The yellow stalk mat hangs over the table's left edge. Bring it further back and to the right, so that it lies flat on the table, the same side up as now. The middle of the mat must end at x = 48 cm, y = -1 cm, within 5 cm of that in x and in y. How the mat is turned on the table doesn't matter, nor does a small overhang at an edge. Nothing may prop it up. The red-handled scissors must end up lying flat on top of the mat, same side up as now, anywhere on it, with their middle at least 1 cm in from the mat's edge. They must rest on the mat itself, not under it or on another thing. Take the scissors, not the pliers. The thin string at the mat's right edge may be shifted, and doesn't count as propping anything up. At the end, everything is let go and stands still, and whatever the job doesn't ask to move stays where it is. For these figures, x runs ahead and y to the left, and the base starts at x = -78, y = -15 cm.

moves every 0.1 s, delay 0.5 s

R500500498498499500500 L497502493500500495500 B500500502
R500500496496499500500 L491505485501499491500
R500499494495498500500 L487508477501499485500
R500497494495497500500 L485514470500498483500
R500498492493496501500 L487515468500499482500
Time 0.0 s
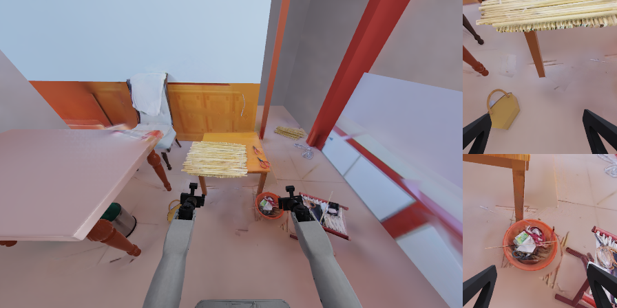C540 R588690364508562578599484502089e582658212 L442684365491558581599516500089e452658212 E500540

R500499491492496501500 L487514468501499482500
R501498491493497500500 L487512468501499481500
R500497492493497500500 L485511469501498482500
R499497491492496500500 L486512469501498482500
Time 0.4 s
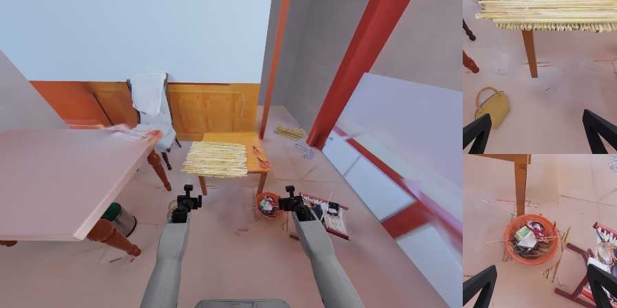C540 R588689362506567574599484506089e584658212 L439685359500557582600498501089e453658207 E500540

R500497491492496500500 L487512469501498481500
R502495490493496500500 L486511468500498481500
R504493495495498500500 L490505479500499490500e494487486
R504491495494498500500e595462520 L490502480500499490500e492496485
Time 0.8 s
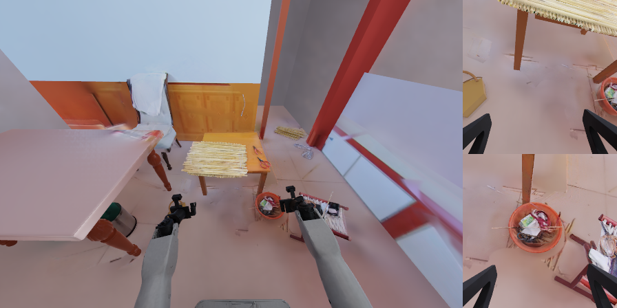C540 R588689357502574567598486513089e590656212 L434689348514553583596471503089e455657198 E500540

R502492493493497500500e611459528 L489503476501500485500e494504484
R502493489490495499500e622449535 L487508471501499481500e495506483
R512492485488495497500e620439539 L480516468500498483500
R513490481485494497500e615430542 L485519466500499482500
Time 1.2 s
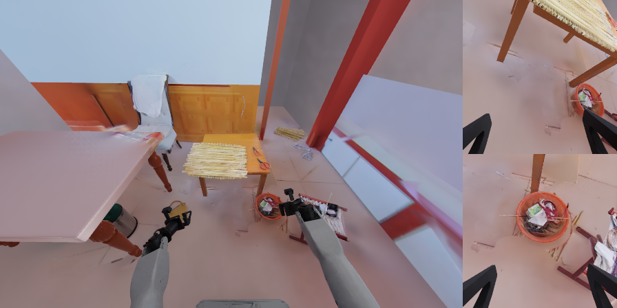C540 R586695354498579561597488519089e597656213 L430699339523547585587450504089e457658193 E500540

R515490478484494497500e608425544 L485515468500499482500
R516493474482494497500e600422545 L485513470500499482500
R517496471481493497500e591421545 L483512469501498482500
R520496471480494497500e582421545 L483513469501498482500e485496484
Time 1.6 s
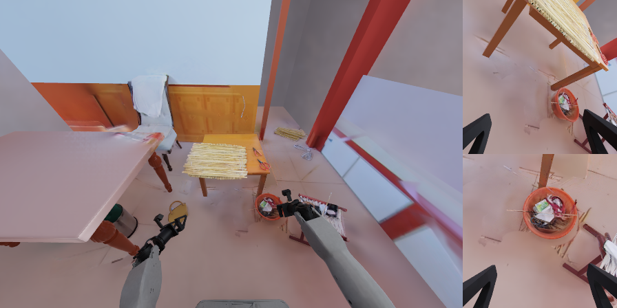C540 R582695353494582557597491524089e614649217 L426698330532537587571430504089e456656188 E500540

R523495473481494496500e573422544 L484514468500498482500e481495483
R524493476482494496500e563425542 L481514467500499483500
R524492481485495497500e552432538 L483512470500500483500
R523491486487497497500e540442532 L484511474500499485500
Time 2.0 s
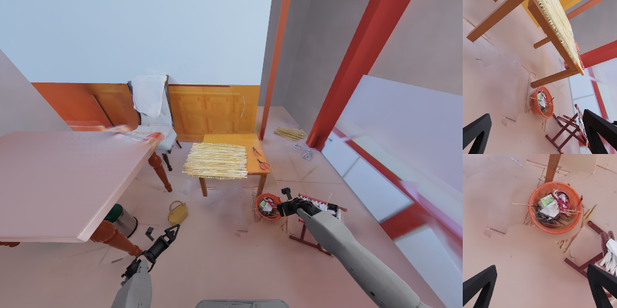C540 R581693351490585551595493529089e629640224 L423701320539527588553415502089e455655183 E500540

R520491491491498497500e530454526 L488509480500499489500e479494488
R515491496494499498500e521464521 L489508483500499492500e476493487
R511491502497499499500e514474516 L487507483499500494500
R506491507499499499500 L489507486499500495500
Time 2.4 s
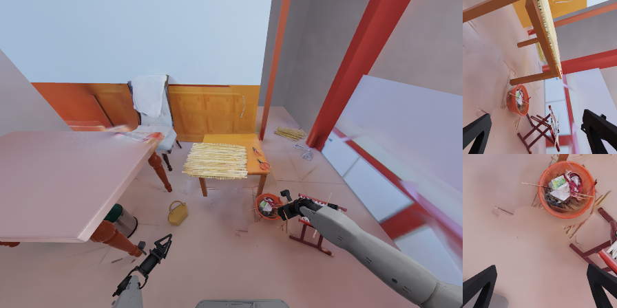C540 R581693343488593536593498538089e646623234 L417705308543512589525403501089e450653178 E500540

R503493508 L491504489500500495500e481495492
R499497504e504489511 L493505490500500495500e478493491
R498500502e505486512 L495506491
R498498503499499501500 L489503492500499499500
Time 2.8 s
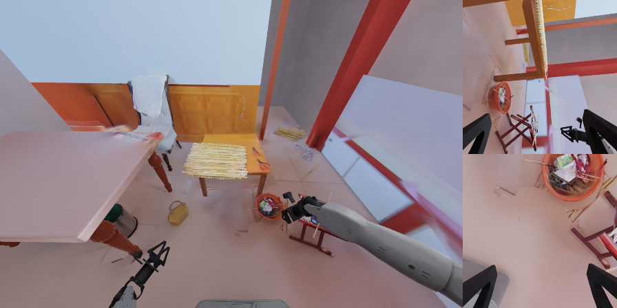C540 R586692338489596525591500541089e654611241 L414707302544506590512401501089e445652175 E500540

R502491510 L491501492501499497500e482494493
R503491511501500500500 L493503491500499496500e478492492
R501499504e503488511 L492505491
R499501502e503490511 L491504494
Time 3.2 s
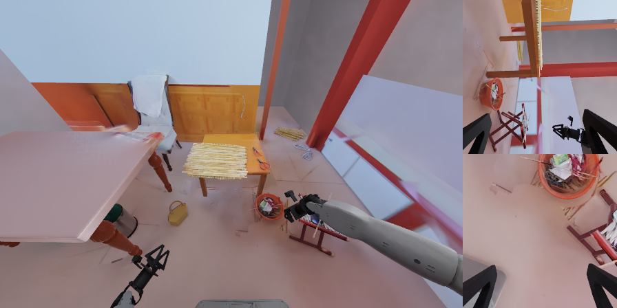C540 R586692337490597524591499541089e656607243 L415708299544502590503400500089e441650173 E500540

R500499504e502493508 L494502497
R501492512 L496502498
R500496508 L496502498
R499505497 L496502498
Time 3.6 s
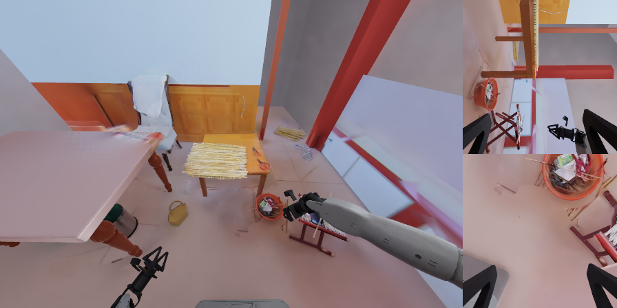C540 R586690339488597523591501542089e657604246 L413708298543499590499400499089e436648172 E500540

R499506495 L498502498
R499505497 L499502499
L499502499
hold
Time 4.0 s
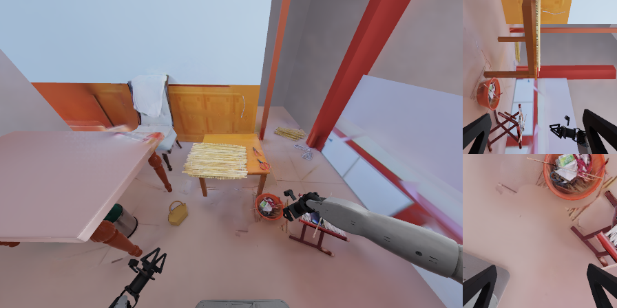C540 R585687341488596524591501542089e657601248 L412708297543500590500400500089e435648171 E500540

hold
hold
hold
B505501500
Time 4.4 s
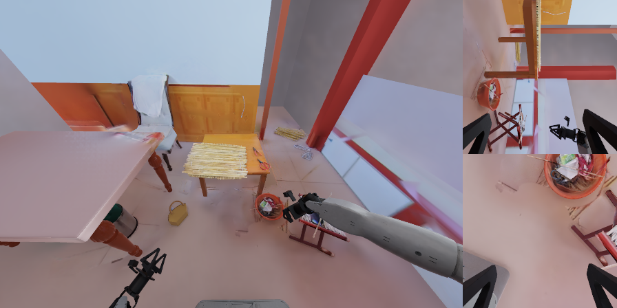C540 R585690338488597523590501543089e657601248 L411709296543500590500400500089e435648171 E500540

B510501500
B515502500
B518502500
B520503500
B520503500
B520503500
B520503500
B520503500
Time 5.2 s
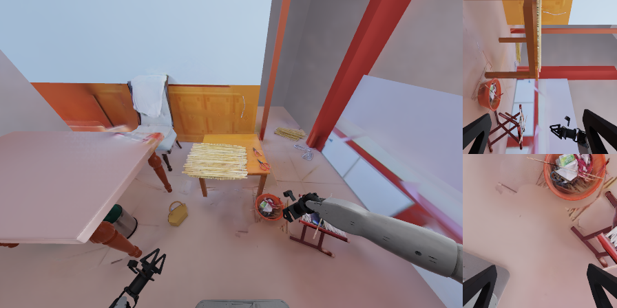C540 R585690339488597523590501543089e657601248 L411709296543500590500400500089e434647171 E500540

B520503500
B520503500
B520504500
B520504500
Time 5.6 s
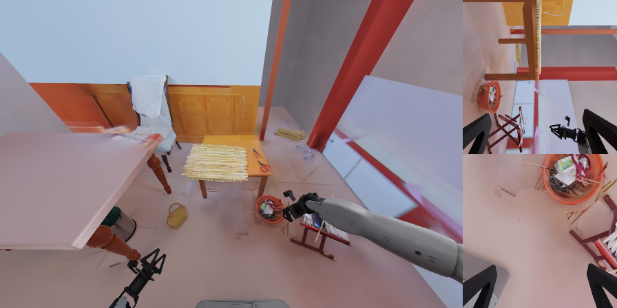C540 R585690339488597523590501543089e657601248 L411709296543500590500400500089e435647171 E500540

B520504500
B520503500
B520503500
B520503500
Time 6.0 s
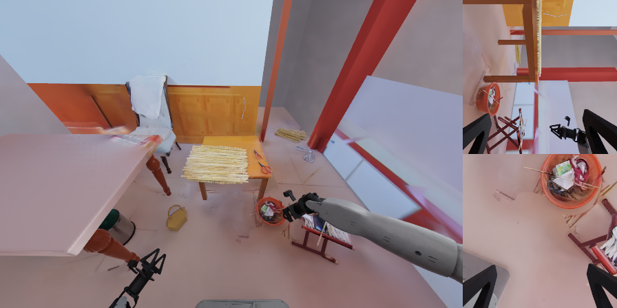C540 R585690339488597523590501543089e657601248 L411709296543500590500400500089e434647171 E500540

B521503500
B521503500
B521503500
B520503500
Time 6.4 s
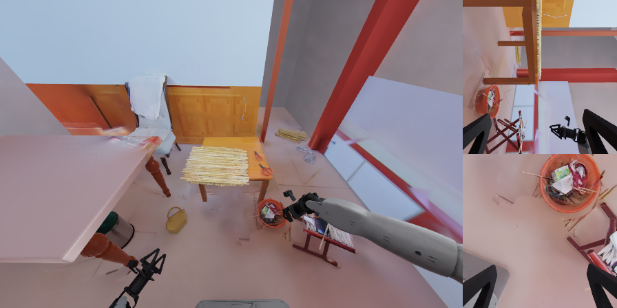C540 R585690339488597523590501543089e657601248 L411709296543500590500400500089e434647171 E500540

B520504500
B520504500
B520504500
B520503500
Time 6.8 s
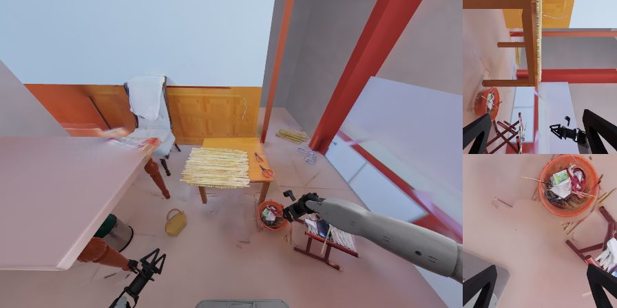C540 R585690339488597523590501543089e657601248 L411709296543500590500400500089e434647170 E500540

B520503500
B520503500
B520503500
B520503500
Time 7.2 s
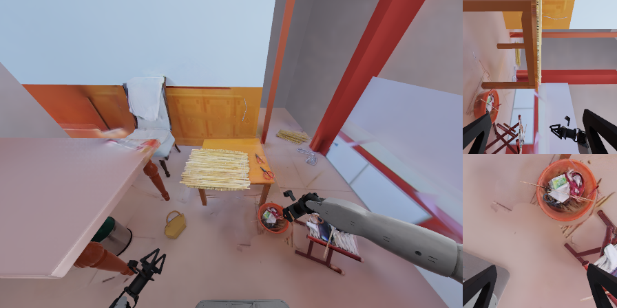C540 R585690339488597523590501543089e657601248 L411709296543500590500400500089e435647171 E500540

B520503500
B520503500
B520504500
B520504500
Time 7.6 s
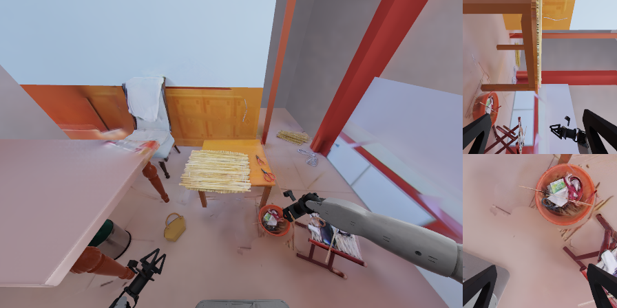C540 R585690339488597523590501543089e657601248 L411709296543500590500400500089e435647171 E500540

B521504500
B521503500
B521503500
B520503500
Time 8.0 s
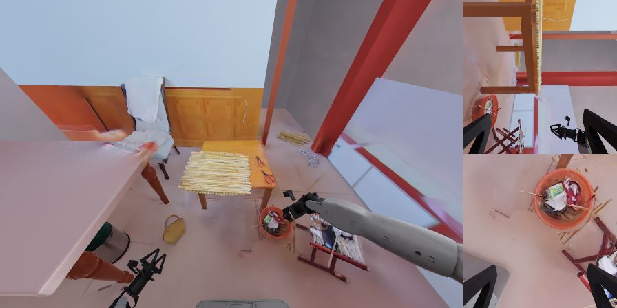C540 R585690339488597523590501543089e657601248 L411709296543500590500400500089e434647171 E500540

B520503500
B520503500
B520503500
B520503500
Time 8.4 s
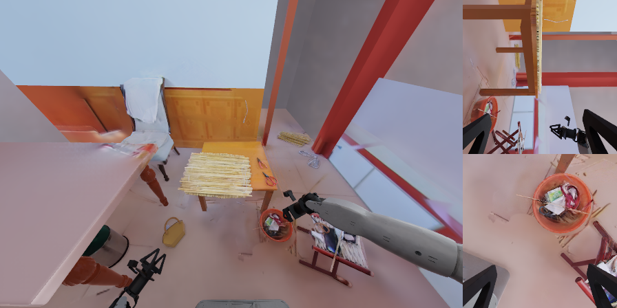C540 R585690339488597523590501543089e657601248 L411709296543500590500400500089e434647170 E500540

B520504500
B520504500
B520504500
B520503500
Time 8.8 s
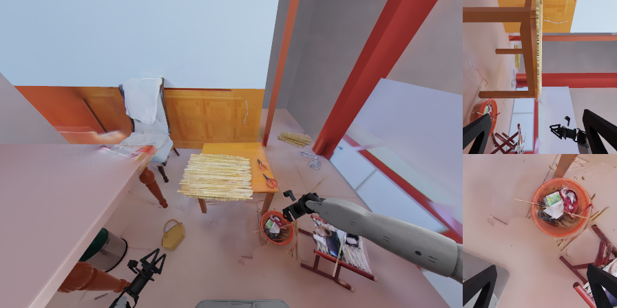C540 R585690339488597523590501543089e657601248 L411709296543500590500400500089e434647171 E500540

B520503500
B520503500
B520503500
B521503500
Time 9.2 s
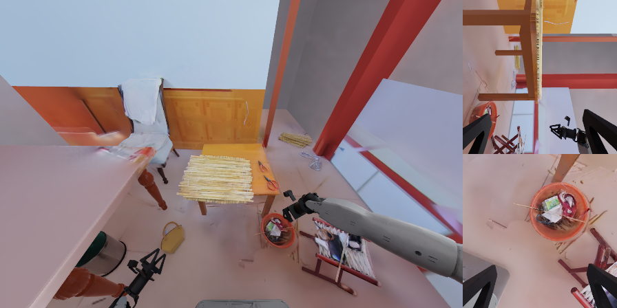C540 R585690339488597523590501543089e657601248 L411709296543500590500400500089e435647171 E500540

B521503500
B521503500
B520504500
B520504500
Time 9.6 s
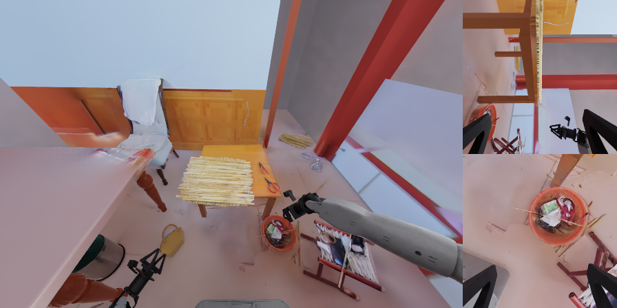C540 R585690339488597523590501543089e657601248 L411709296543500590500400500089e435647171 E500540

B520504500
B520503500
B520503500
B520503500
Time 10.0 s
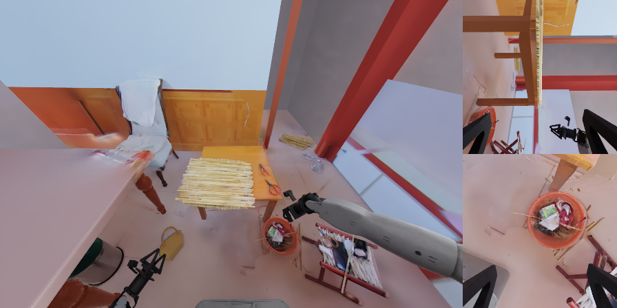C540 R585690339488597523590501543089e657601248 L411709296543500590500400500089e434647170 E500540

B520503500
B520503500
B520503500
B520503500
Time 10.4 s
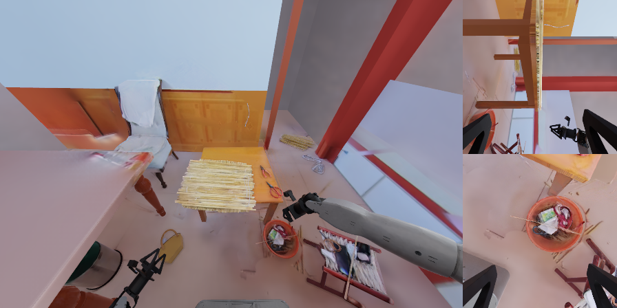C540 R585690339488597523591501543089e657601248 L411709296543500590500400500089e434647171 E500540

B520504500
B520504500
B520504500
B520503500
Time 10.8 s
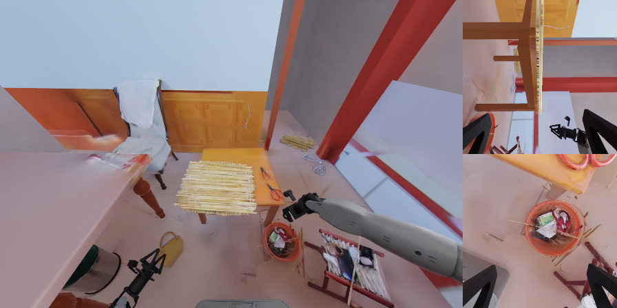C540 R585690339488597523591501543089e657601248 L411709296543500590500400500089e434647171 E500540

B520503500
B521503500
B521503500
B521503500
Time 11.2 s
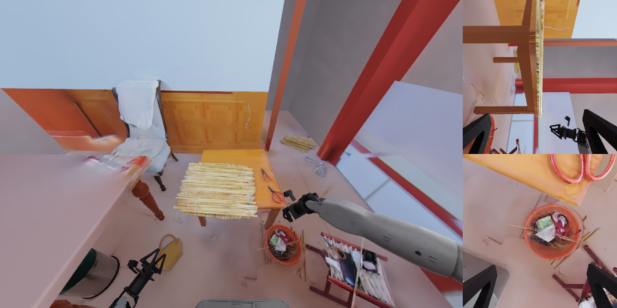C540 R585690339488597523591501543089e657601248 L411709296543500590500400500089e435647171 E500540

B520503500
B520503500
B520504500
B520504500
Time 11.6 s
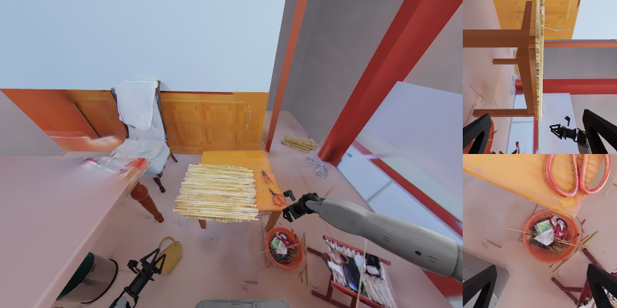C540 R585690339488597523591501543089e657601248 L411709296543500590500400500089e435647171 E500540

B520504500
B520503500
B520503500
B520503500
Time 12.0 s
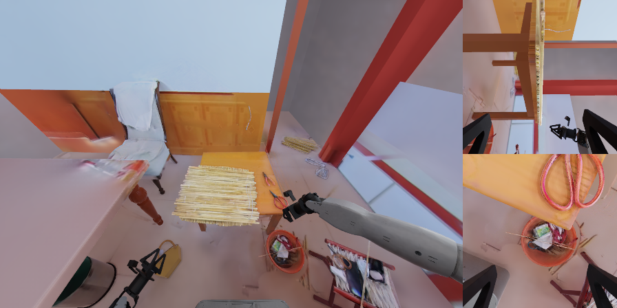C540 R585690339488597523591501543089e657601248 L411709296543500590500400500089e434647171 E500540

B520503500
B520503500
B520503500
B520503500
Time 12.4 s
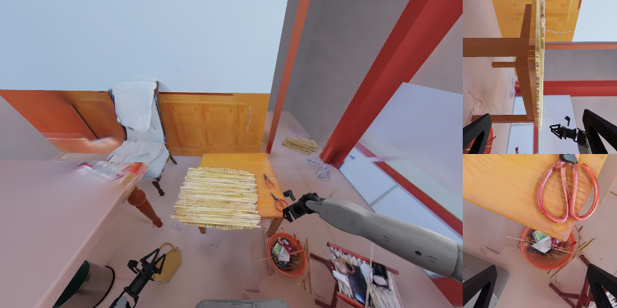C540 R585690339488597523591501543089e657601248 L411709296543500590500400500089e434647171 E500540

B520504500
B520504500
B520504500
B521503500
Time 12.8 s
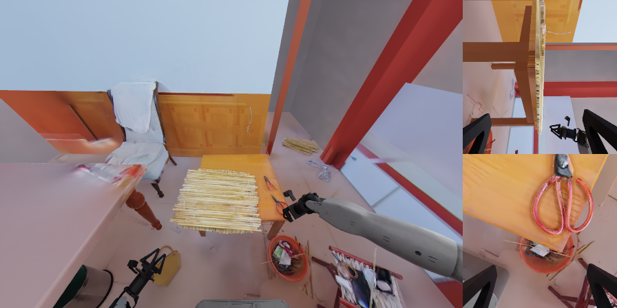C540 R585690339488597523591501543089e657601248 L411709296543500590500400500089e434647171 E500540

B521503500
B521503500
B520503500
B520503500
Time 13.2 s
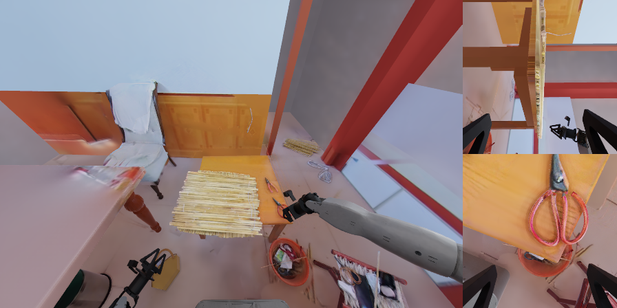C540 R585690339488597523591501543089e657601248 L411709296543500590500400500089e435647171 E500540

B520503500
B520504500
B520504500
B520504500
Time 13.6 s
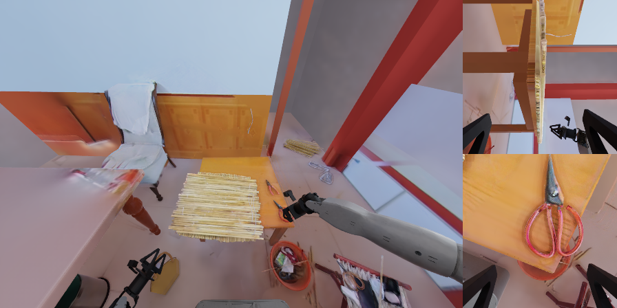C540 R585690339488597523591501543089e657601248 L411709296543500590500400500089e435647170 E500540

B520503500
B520503500
B520503500
B520503500
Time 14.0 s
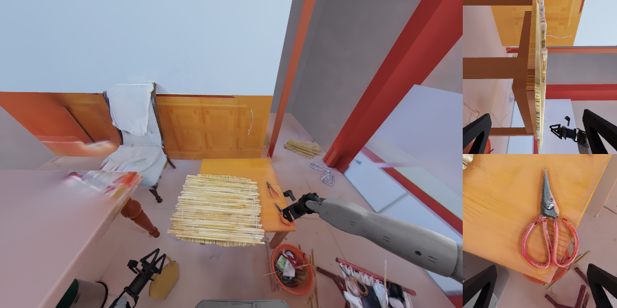C540 R585690339488597523591501543089e657601248 L411709296543500590500400500089e435647171 E500540

B520503500
B520503500
B520503500
B516503500
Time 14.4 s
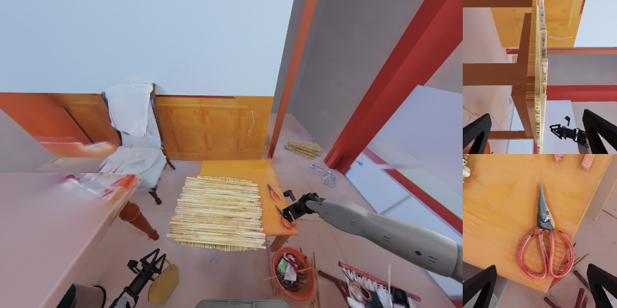C540 R585690339488597523591501543089e657601248 L411709296543500590500400500089e434647171 E500540

B511503500
B506502500
hold
hold
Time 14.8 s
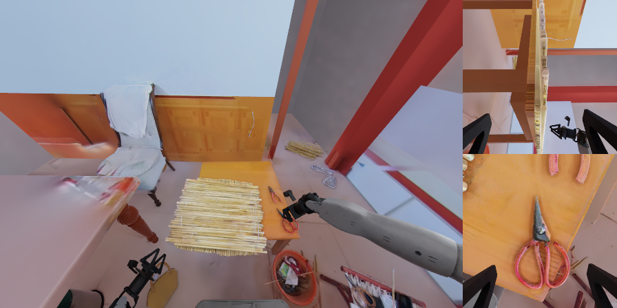C540 R585690339488597523591501543089e657601248 L411709296543500590500400500089e435647170 E500540

hold
R500506498 L506499511500500500475
R501510497500499500500 L511498520500500500475
R501509498 L510498518501500500486
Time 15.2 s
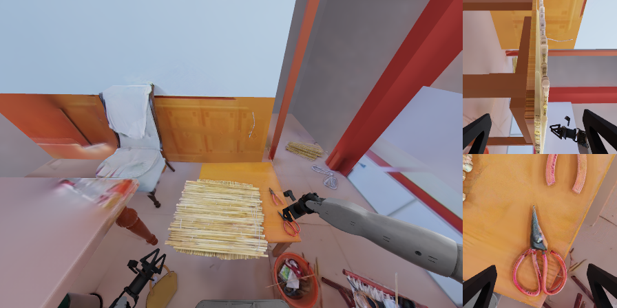C540 R585690339488597523591501543089e657601248 L411709296543500590500400500089e435647170 E500540

R501510497e501493507 L509496519502500499492e490501507
R500510498e502491509 L509500515500500499491e487499504
R501506501500499499500 L509503512499501501494
R502499508 L499500510
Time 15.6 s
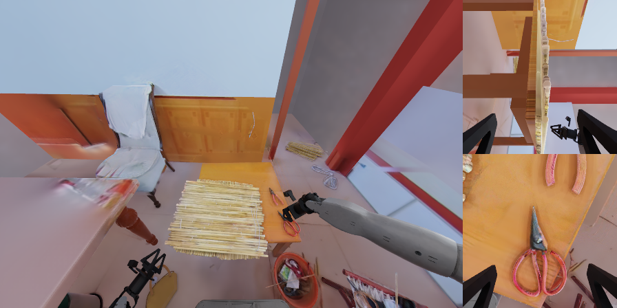C540 R585690339488596523591501542089e657601248 L411709297543501590500400501070e434648171 E500540

R501499507502500500495 L501500510
R501504500501499500495 L503500509e490500504
R501505499e502492507 L503501508e488499503
R501505498e502491508 L502502507
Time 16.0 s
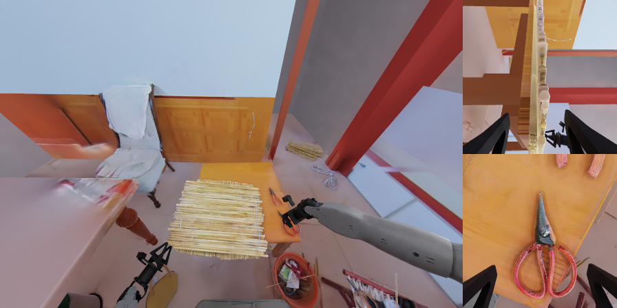C540 R585696334488597520590502544089e658600249 L417708304543500590499400500053e433648174 E500540

R502502501 L501502508
R502496509 L502502507
R502497507 L502501505
R501501501e500498503 L500502502e494500500
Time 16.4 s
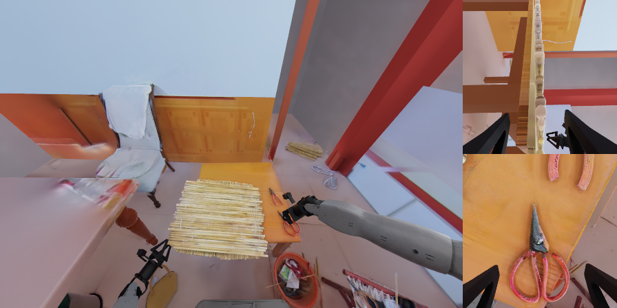C540 R585695337488597523590501544084e658599251 L417707307542499591499400499053e432649175 E500540

L500502501e494499500
L500503500
R501500502 L499502500
hold
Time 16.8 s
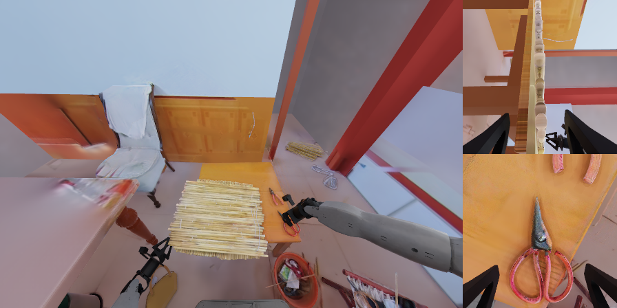C540 R585695337488597523590500545084e658596252 L418707310543499590500400499053e430648176 E500540

R500503499 L500502500
hold
hold
R500502500
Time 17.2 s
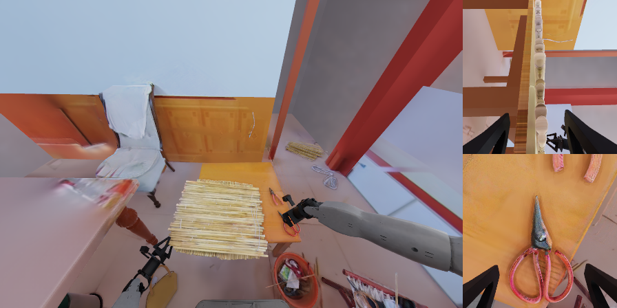C540 R585696336488597523589500545084e658596253 L419707310543499590499400499053e429648177 E500540

R499503499
R499502499
hold
hold
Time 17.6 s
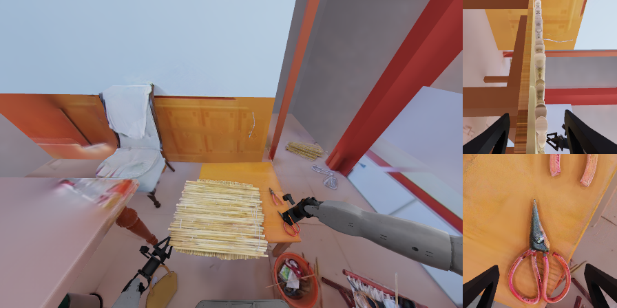C540 R585696337488597523590500545084e658596253 L418707310543499590500400499053e429648177 E500540

R497514504500500500472
R493527508499500500472
R496532508499500500474
R489529504500499501492
R494522500 Le492498499
R498518499e495503508 Le491498499
R501514500e496501507 L499502499
